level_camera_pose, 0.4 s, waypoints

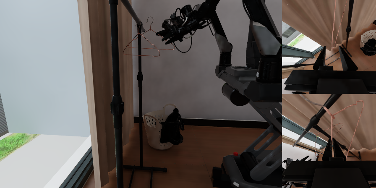R 125 -129 1344, -96 13 -26, -10 68 72, 4. L 140 -57 1011, -80 49 35, 55 36 75, 39. Camera 361, 0 24 97, 100 1 0
R531468586404513474490568572004 L535486503420549535555536575039

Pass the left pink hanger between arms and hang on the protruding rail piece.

R529469587404513477492568573000 L535486503420550535555537575039
